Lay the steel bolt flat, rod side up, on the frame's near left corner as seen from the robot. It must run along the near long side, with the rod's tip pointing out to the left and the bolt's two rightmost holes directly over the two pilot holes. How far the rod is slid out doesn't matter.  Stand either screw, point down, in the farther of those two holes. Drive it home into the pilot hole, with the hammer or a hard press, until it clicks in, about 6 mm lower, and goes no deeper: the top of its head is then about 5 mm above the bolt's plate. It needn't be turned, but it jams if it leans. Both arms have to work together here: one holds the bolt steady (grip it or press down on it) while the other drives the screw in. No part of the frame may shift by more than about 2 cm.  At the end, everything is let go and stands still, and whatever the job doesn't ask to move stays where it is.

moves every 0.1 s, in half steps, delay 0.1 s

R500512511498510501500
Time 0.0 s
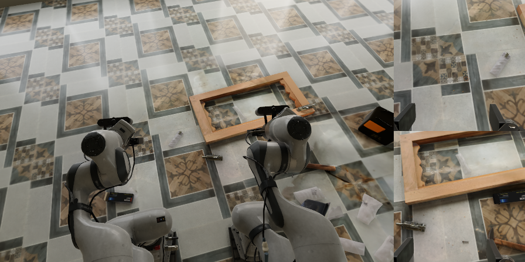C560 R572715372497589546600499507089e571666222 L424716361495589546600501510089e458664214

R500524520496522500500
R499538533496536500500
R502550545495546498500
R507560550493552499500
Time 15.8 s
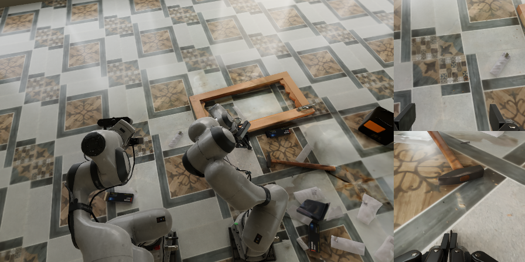C560 R580808395565563458446499416005e511686336 L424716361495589546600501510089e458664215

R500500500503502501494
R500500500503502501494
R500500500503502501494
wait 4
R498484490501500502494 L516512512498504501500
R496466482502498504494 L533524525497510499500
R490444467505490507494 L555538539496516500500
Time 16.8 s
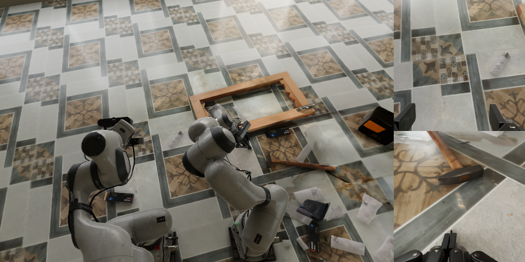C560 R580808394565564458446500416005e510684334 L424717362495589546600501509089e457663215

R482424455507482510494 L571548552495522498500
R480424454505480511494 L567544549497520497500
R476426450503472516494e513392405 L568546551497522497500
R476434451504468518494e527390403 L570546550497524497500
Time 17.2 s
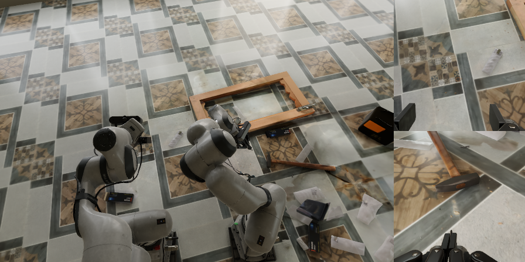C560 R577800391565568466452502412005e510675326 L433723367499590544600502500089e453658220

R482442455502468519494 L567544547497524497500
R481448456502466519494 L571548547495526498500
R478454460501464522494 L576550548496528500500
R478462466501466522494 L572546545496526500500
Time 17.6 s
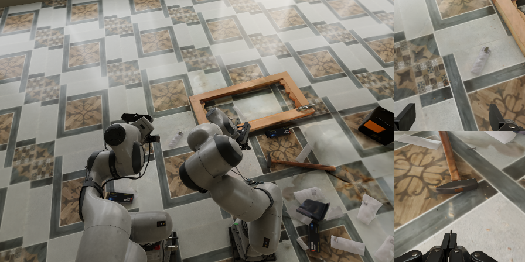C560 R574793387564574479466503406005e513663314 L442730373503591542599502488089e448652227

R477466468500466524494 L575546546496528500500
R474470472499464527494 L577548547495530498500
R476476476498466525494 L572542545497528497500
R474480476496466526494e586434451 L575544546495532498500
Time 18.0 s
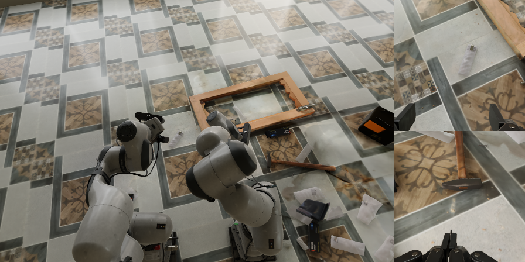C560 R571788385559580491481503402005e521653305 L452738378508591540597502475089e444646237

R471484480495464528494e588440457 L575548546495534498500
R476486484495466524494 L570544544497532497500
R475488487493464525494 L572548545497532497500
R472490491494462527494 L574552544497534499500
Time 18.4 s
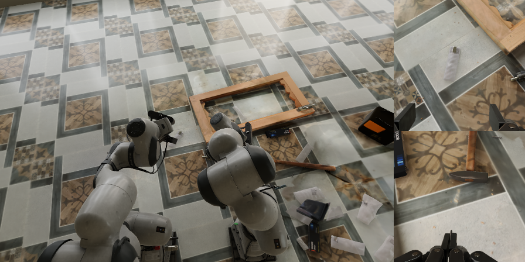C560 R567785385550586500495502400005e530646299 L462745382514592536592502461089e441641249

R475494493493466523494 L565544539497530499500
R472496497492466526494 L569548537496534500495
R470498502491462528494 L572550538496536500495
R477498503493468523494 L561540534497530499500
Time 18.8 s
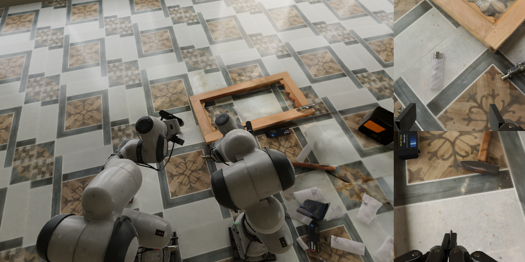C560 R564782386539592506511502401005e539642296 L471752385519593532584501446084e440638261

R475502509491466524494 L564546535497532499494
R471502513488464527494 L568550536498536501494
R475502509490470522494 L557540530500530500495
R473502518487468525494 L561546530500532500494
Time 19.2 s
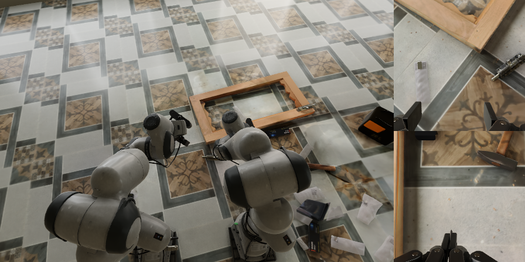C560 R561782388527596508526501403005e548640296 L480759387523593527575501433078e442637272

R466500528486464528494 L565552528500536500494
R472500526489472525494 L551540526500530500494
R469500533486470528494 L555546526500532500494
R465502539482466530494 L560550526500536500494
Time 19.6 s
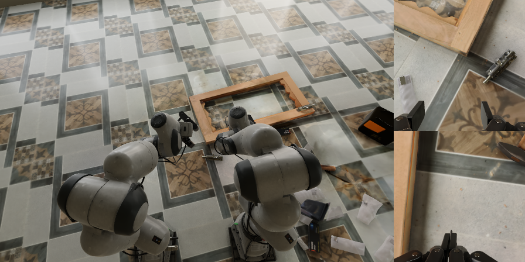C560 R558781392515599508538501408005e555639300 L488766388527594522563500423070e446637282

R460502548478462534494 L570556524500542500488
R457504552472460536494 L573564522501546502493
R456508559469460540494 L574568520499546503489
R458510562469460538494 L574568515499546503494
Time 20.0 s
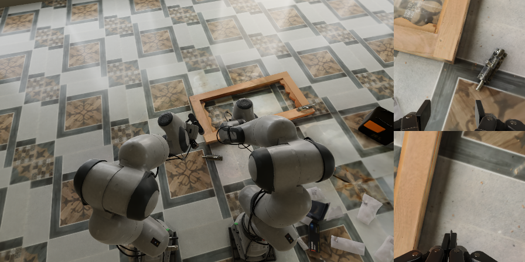C560 R552781400500600501554501416005e568641308 L497774390530594517545501411057e452639292

R462514567466458537494e640574620 L575568511498548501489
R465518570465458535494 L575568506497548499493
R463524571463456534494 L571570502497548499489
R466526572464456531494 L569572498497548499494
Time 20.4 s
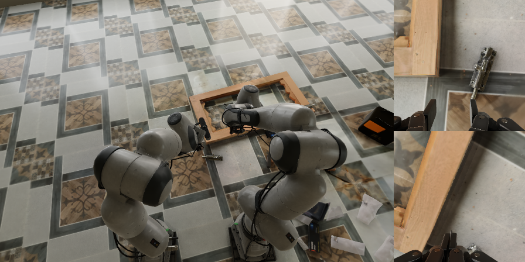C560 R547781409483598487568502427005e584650322 L507784389532594509523501403044e460643301

R469532573462458528494 L560570493497544497489
R474534570463460525494 L551564493498538496494
R483532556471468517494 L537548495498528496494
R489532549473472512494 L526536495498522496500
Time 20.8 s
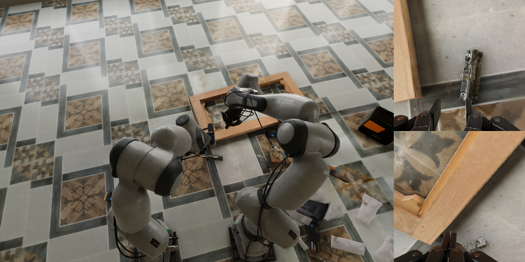C560 R541783419473591469580503440005e592665338 L514793386532595502504501400033e466647308

R495530539475474509494 L519526498498516496500
R499524533478476505494 L516522497498514495500
R502522530481478502494 L514518496498510495500
R509520520485482500494 L513514499498508495500
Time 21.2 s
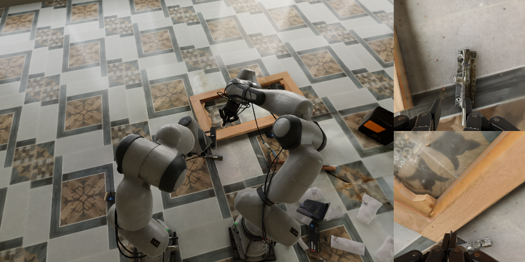C560 R538785424470586459584504447005e593677348 L515797385532595500497501400033e468649311

R511520515486482498494 L510512498498506496500
R513520510486482498494e467552539 L510510498498504496500
R513522510488482497494 L507510497
R510522509488482497494 L507512497500504496500
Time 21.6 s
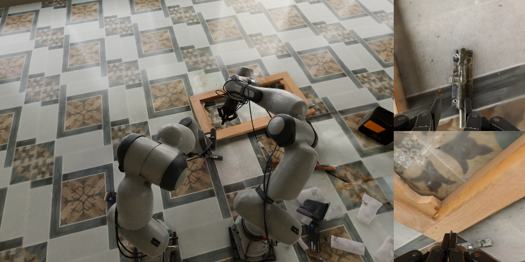C560 R537787427470583453587504451005e590684353 L515799384532595498495500400033e468650313

R510520507488484497494 L505510498
R512516503489488496494 L504508500
R515512500491490495494 L503504503
R518510496493490494494 L504502505
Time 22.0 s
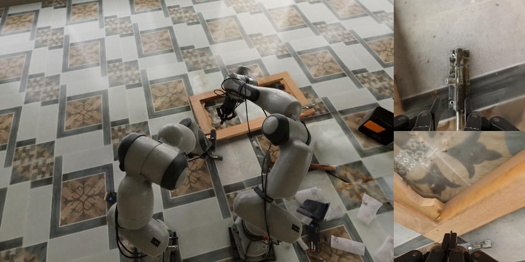C560 R536789428470581450589504454005e588688356 L515800383533594498494500400033e469651313

R522506495494492492494 L504502505
R521506493494492492494 L504502505
R520506491494492492494 L502502505
R515506494497492493494 L502500505
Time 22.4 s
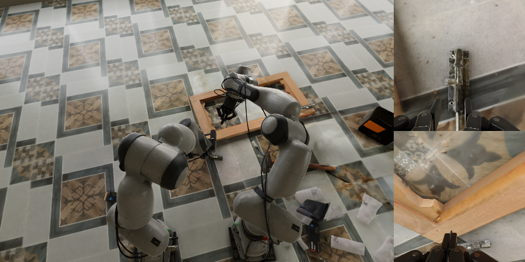C560 R537789428472581448589502455005e587690357 L516801383534594498493500400033e468651313

R509506496498494495494 L502500505
R505504498 L502500504
R504502500
hold
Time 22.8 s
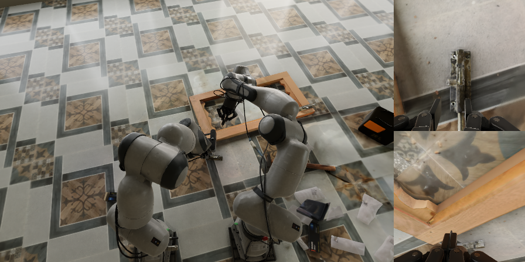C560 R538790427476581447591499458005e585691358 L516801384534594498493500400033e468651314

hold
hold
hold
hold
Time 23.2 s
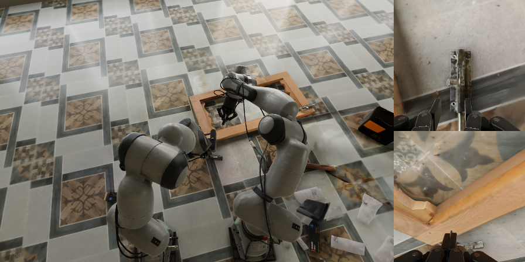C560 R539790428476581447591499457005e585691358 L516801384534594498493500400033e469651314

hold
L503506492
L507512486
L506520484
L504524485
L500520489
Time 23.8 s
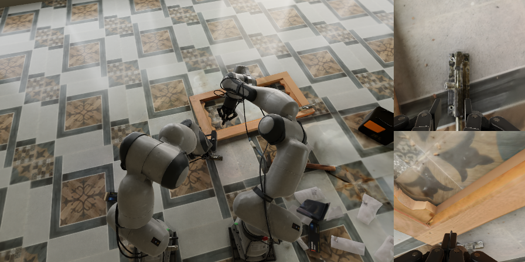C560 R539790428476581447591499457005e585691358 L517803382534594498494500400033e469652315

L497518493
L497516497
L497512499
L500512500
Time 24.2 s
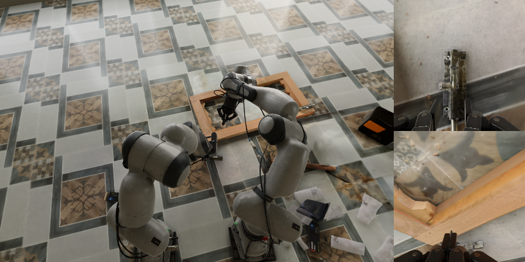C560 R539790428475581447590499457005e585691358 L517805381534594498493500400033e470653316

L500514500
L501514502
L501514502
L501510502
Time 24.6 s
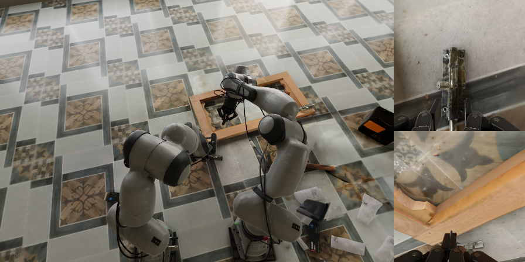C560 R539790428475581447590499457005e585691358 L517807381534594498493500400033e471654317

L501508502
L501504502
hold
hold
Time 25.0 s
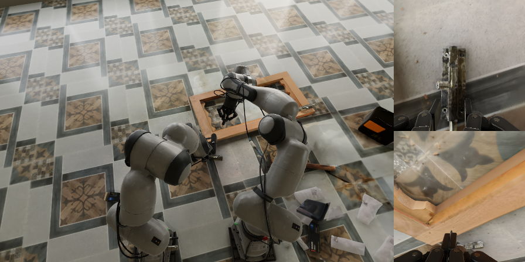C560 R539790428475581447591500458005e585691358 L517808381534594498493500400033e471654318

hold
hold
L500500500500498500467
L500502500500498500467
L500502500500500500471
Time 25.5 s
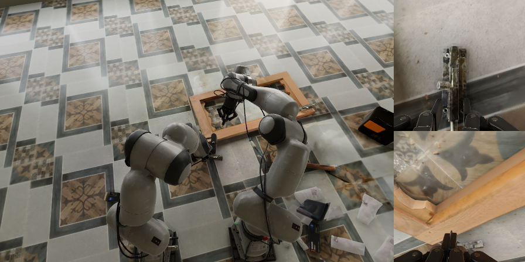C560 R539790427475581446591500458005e586691358 L517808381534594498494500400020e471654318

L499500498500500500481
L499500498500500500489
L499500498500500500489
L499500498500500500489
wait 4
L500482500
L500464500
L497432508500496500490
L494402516498494501490
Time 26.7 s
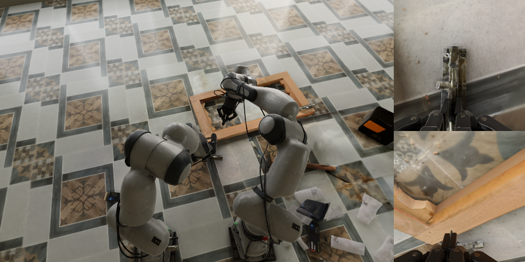C560 R539790427475581446591500458005e586691358 L517807382534594499494501400012e470653317

L484388542498482501490
L475386563496472500490
L470412575496468500490
L472442580494466501490
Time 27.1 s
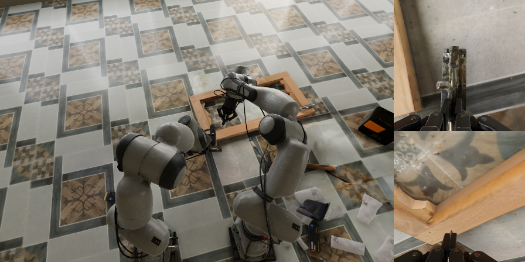C560 R539790427475581446591500458005e586691358 L514793393534594504505503400012e467650313

L479468562494472501490
L484492557494476501490
L487508554492478501490
L488516551492480501490
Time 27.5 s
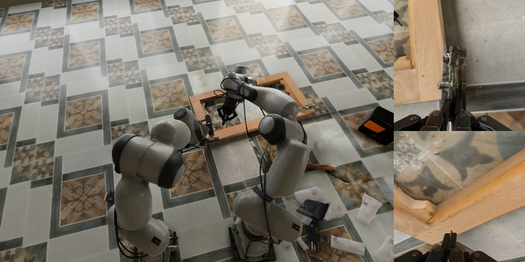C560 R539790427475581446591500458005e586691358 L511790402534594509518503402012e466650314

L488520547494482501490
L492520541494486501490
L494518536496488500490
L497514532496488500490
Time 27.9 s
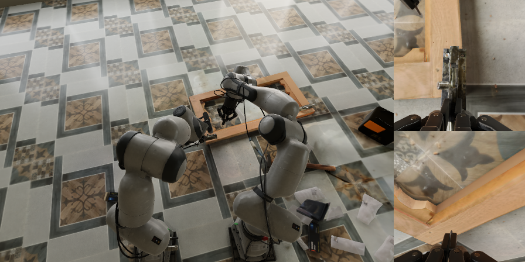C560 R539790428475581447591500457005e586691358 L509794407533594509524501403012e467653318

L500506524497490499490
L503504521497490499490
L502504519497492499490
L502506519498492501490
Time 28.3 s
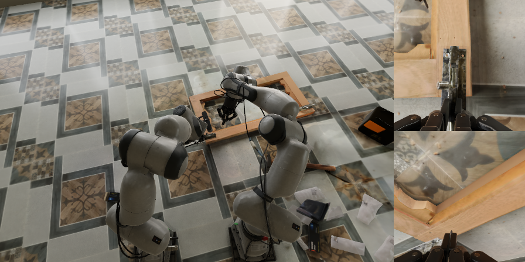C560 R539790428475581447590500457005e586691358 L508797409532594509526501403012e468655321

L500508520498492501490
L502506519500492500490
L503502516500492500490
L504496514499494498490
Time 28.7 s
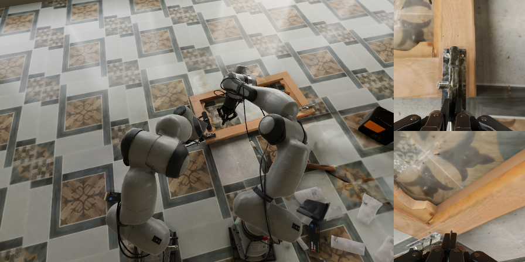C560 R539790428475581447591500457005e586691358 L508799411532594510528501404012e468656322

L505492511
L504490509
L504490509
L505492507
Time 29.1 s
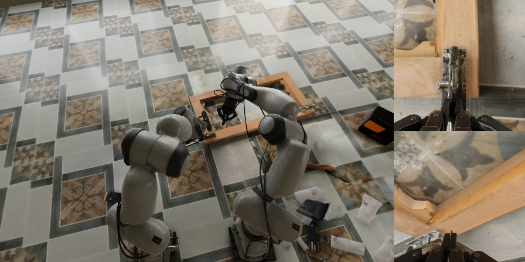C560 R539790428475581447591500457005e586691358 L508798412532594510529501404012e468657323

L503494503
L502496499
L500498496
L500500496
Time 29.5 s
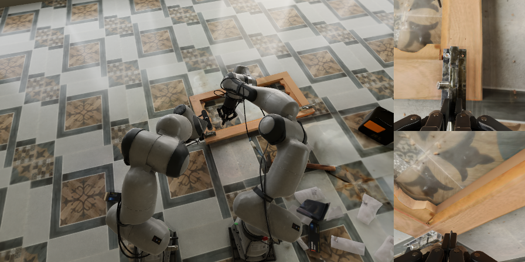C560 R539790428475581447590500457005e586691358 L508798413532594511530501405012e468657323

L500500496
hold
hold
hold
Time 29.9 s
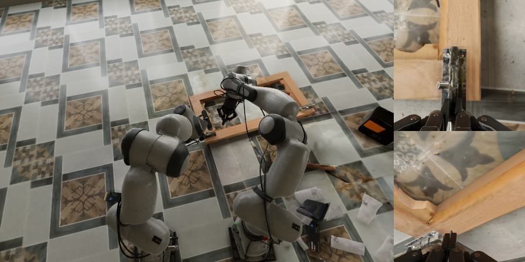C560 R539790428475581447590500457005e586691358 L509798412532594510530500405012e468657323

hold
R494502496 L508500503
R487504495 L519500505
R482506493 L525502507
R477508493 L529506507
R477508493 L528510505
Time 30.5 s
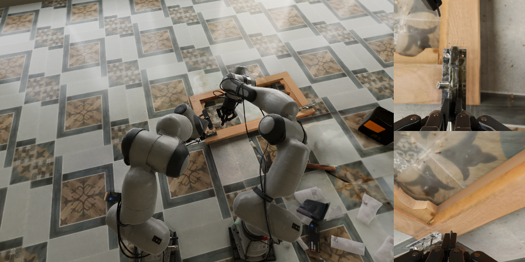C560 R537791427475581447590500457005e585691358 L511797413533594510530500405012e469657323

R479508492 L527512506
R482508493 L522514506
R484508494 L518514505
R487510495 L513514505
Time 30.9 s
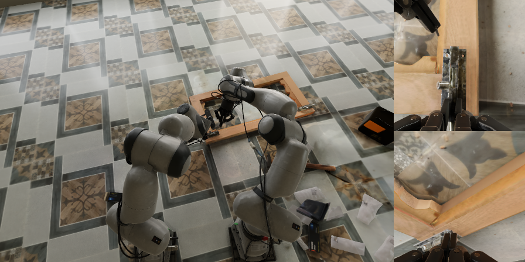C560 R534792426476581447591499457005e585691358 L514798413534594510530499405012e470658323

R488510497 L511512504
R490510498 L507512506
R490510498 L506510504
R493510499 L503510503
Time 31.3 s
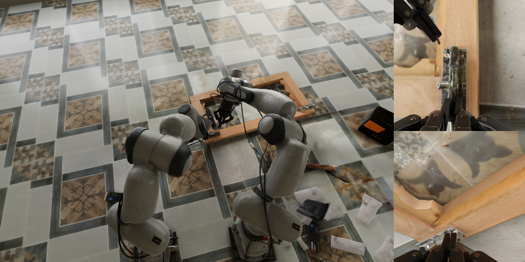C560 R533794425475581447590499457005e585691358 L515799413534594509530499405012e470659324

R494510501 L503510503
R496510502 L503508503
R497510503 L503508503
R497508503 L503508503
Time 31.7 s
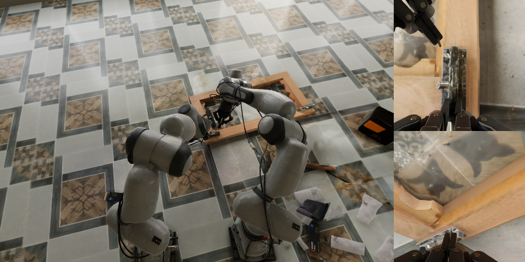C560 R533794425475581447591499457005e585691358 L515799413533594509530499405012e471659324

R499508503 L503508503
R499508503 L503508503
R499508503 L502506504
R499508503 L499504503
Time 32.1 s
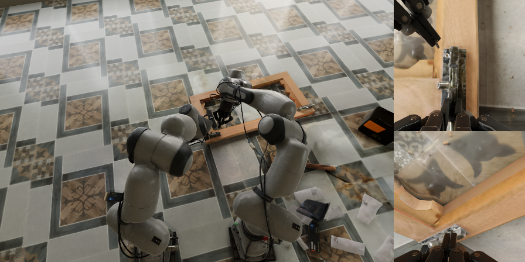C560 R533794425475581447591499457005e585691358 L516800413533594509529499404012e471660325

R499508503 L497504503
R499508503 L495504502
R499506503 L496504500
R500504504 L496504500
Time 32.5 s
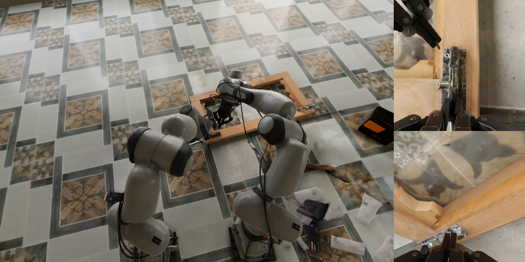C560 R533795424475581447590500457005e585691358 L516800413533594509529499404012e471660325

R500500504 L496504500
R500498504 L496504500
R501498506 L496504500
R500498504 L497504499
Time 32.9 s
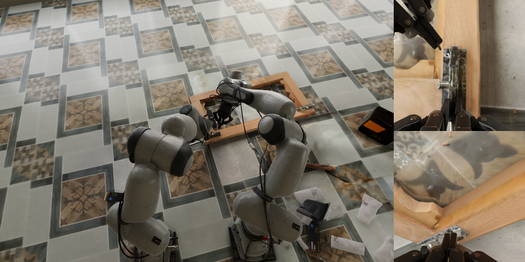C560 R533795424475581447590500457005e585691358 L515800414532594510530500404012e471660325

R502498504 L497504497
L498502496
L498502496
L498502496
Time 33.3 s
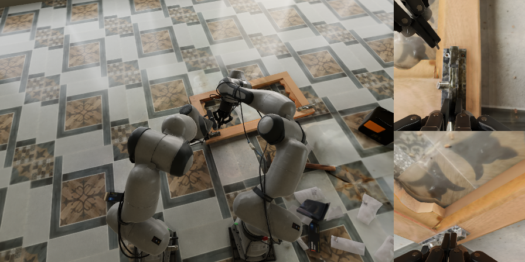C560 R532796425475581447590500457005e585691358 L515800414532594510530500404012e471660325

L498502496
L498502496
L498502496
L498502496
L498502496
R499498494 L498502496
R499498487 L498502496
R497498484 L498502496
R496498480 L498502496
R497498477 L498502496
R497496479 L498502496
R497498484 L498502496
R498498486 L498502496
R499500487 L498502496
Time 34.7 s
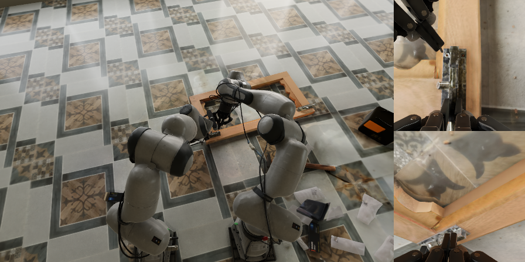C560 R532796423475580446591499458005e585692358 L515800414532594510530500404012e471660325

R499502487 L498502496
R500504489 L498502496
R500504489 L498502496
R500504491 L498502496
R500504491 L498502496
R500506491 L498502496
R500506491 L498502496
R501506493 L498502496
R502506495 L498502496
R503504497 L498502496
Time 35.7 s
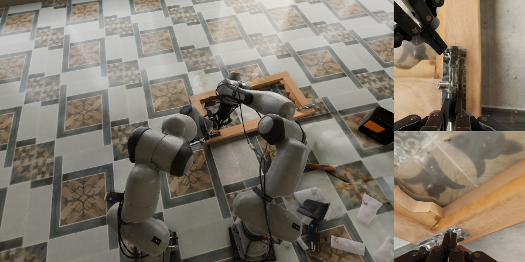C560 R532797423475580446591500458005e585692358 L515800414532594510530500404012e471660325

R503502497 L498502496
R503504497 L498502496
R503504497 L498502496
R503506497 L498502496
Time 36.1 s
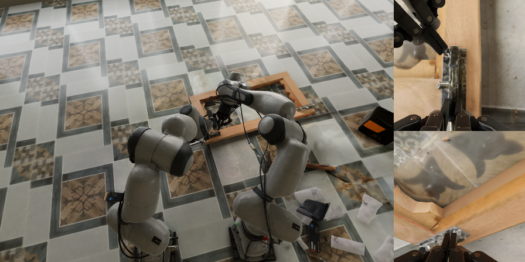C560 R532797423475581446591500458005e585691358 L515800414532594510530500404012e471660325

R503508497 L498502496
R503508497 L498502496
R503510497 L498502496
R503512497 L498502496
R503512497 L498502496
R503512497 L498502496
R503512497 L498502496
R503512497 L498502496
R503512497 L498502496
R503512497 L498502496
R503512497 L498502496
R503512497 L498502496
R503512497 L498502496
R503510497 L498502496
R503506497 L498502496
R502504495 L498502496
R502500495 L498502496
R502500495 L498502496
R502500495 L498502496
R502500495 L498502496
R503500497 L498502496
R503500497 L498502496
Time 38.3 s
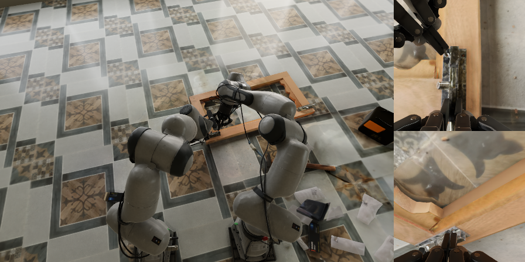C560 R532798422475581446590500457005e586691358 L515800414532594510530500404012e471660325

L498502496
R501496502 L498502496
L498502496
R501498502 L498502496
R500500500 L498502496
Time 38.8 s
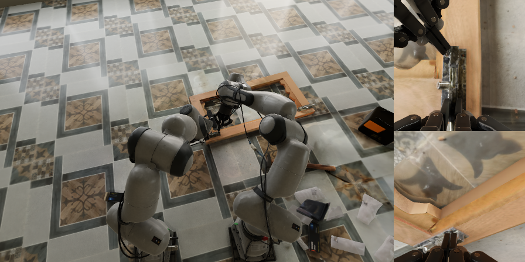C560 R532798422475581447590500457005e586691357 L515800414532594510530500404012e471660325

R498502501 L498502496
R498504501 L498502496
R498506501 L498502496
R499506503 L498502496
R499508503 L498502496
R499508503 L498502496
R498508501 L498502496
R498508501 L498502496
R498508501 L498502496
R499508503 L498502496
R499506503 L498502496
R499506503 L498502496
R499506503 L498502496
R499506503 L498502496
R499506503 L498502496
R499504503 L498502496
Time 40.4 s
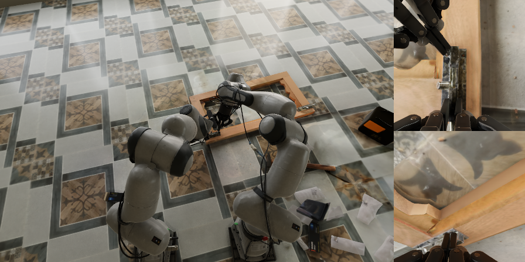C560 R532799422475581447591500458005e586691358 L515800414532594510530500405012e471660325

L498502496
L498502496
L498502496
L498502496
L498502496
L498502496
